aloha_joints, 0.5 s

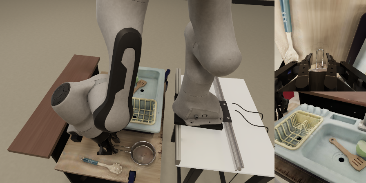R joints 19 18 16 -144 2 141 -10, 287 239 48, -34 -11 -93, 0 -99 12, 32. Camera 156 559 688, 10 -69 -71, -99 -16 1
[0.337, 0.316, 0.285, -2.508, 0.031, 2.461, -0.172, 0.38]

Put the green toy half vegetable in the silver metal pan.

[0.330, 0.125, 0.271, -2.573, 0.097, 2.366, 0.069, 0.38]
